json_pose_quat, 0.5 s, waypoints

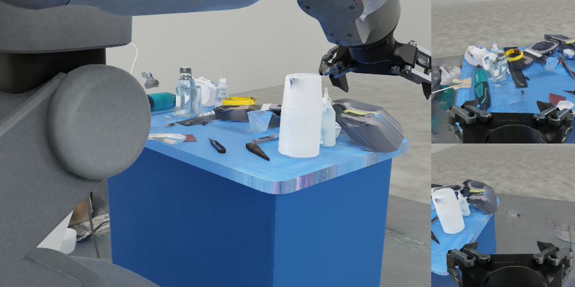R 299 -345 165, 79 18 -58, 23 -97 0, 103. L 297 328 162, 78 -21 -59, -27 -96 -1, 103. Camera -372 -649 295, 71 65 -27, 68 -74 0
{"right": {"position": [0.299, -0.345, 0.165], "rotation": [0.052, -0.882, -0.102, -0.456], "gripper": 0.103}, "left": {"position": [0.297, 0.328, 0.162], "rotation": [0.055, 0.882, -0.124, 0.451], "gripper": 0.103}}

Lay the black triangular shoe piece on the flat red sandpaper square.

{"left": {"position": [0.309, 0.285, 0.152], "rotation": [0.073, 0.875, -0.217, 0.426], "gripper": 0.035}}
